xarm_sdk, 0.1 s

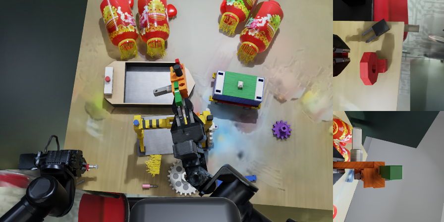R 397 -19 304, 98 20 0, 19 -95 25, 10. L 240 294 73, 0 -9 -100, 100 -1 0, 9. Camera 155 20 1162, 24 0 -97, 0 -100 0
right.set_servo_cartesian([397.0, -19.3, 303.8, 89.6, -75.2, 101.7])
right.set_gripper_position(81)
left.set_servo_cartesian([239.6, 293.6, 72.5, 180.0, 5.0, 89.3])
left.set_gripper_position(68)

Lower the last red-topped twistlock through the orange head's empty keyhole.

right.set_servo_cartesian([399.8, -19.2, 303.0, 89.2, -71.4, 98.0])
right.set_gripper_position(0)
left.set_servo_cartesian([239.4, 293.4, 72.4, 180.0, 5.0, 89.3])
left.set_gripper_position(0)
